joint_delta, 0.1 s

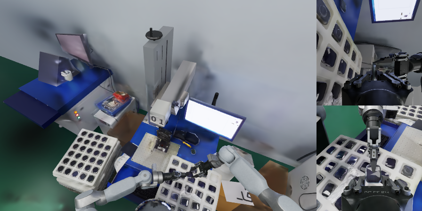R joints 6 23 -57 94 33 -2 -72, 397 -206 154, -13 63 -76, 98 20 0, 40. L joints 37 -55 37 -98 -130 19 -1, 394 -183 150, 20 -96 -18, 4 -17 98, 11. Camera -40 -18 1295, 68 4 -73, 5 -100 -1

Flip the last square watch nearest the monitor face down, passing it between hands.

R500500500500500500500460 L500500500499500498498489
